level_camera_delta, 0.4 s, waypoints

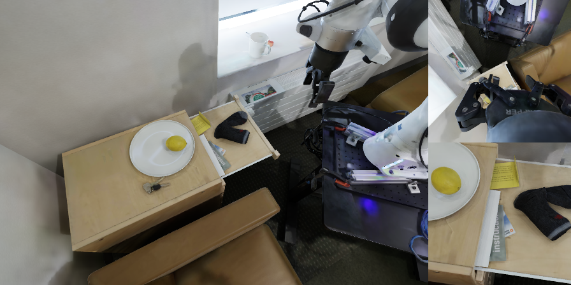R 284 439 411, 8 100 -4, -7 -3 -100, 89. Camera 736, 1 87 49, 100 -1 0

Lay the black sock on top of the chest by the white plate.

R362609542499499498500
